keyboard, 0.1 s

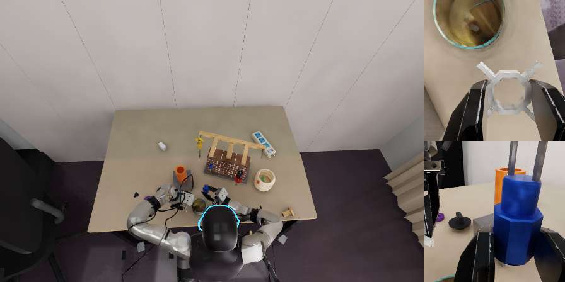R -5 1057 412, -86 0 50, 50 0 86, 30. L -110 1093 347, 34 94 -10, -25 -1 -97, 34. Camera 1189, 2 83 56, 100 -3 0

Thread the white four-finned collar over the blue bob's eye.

R> x30 L> d4 r13 w1 q1 x34
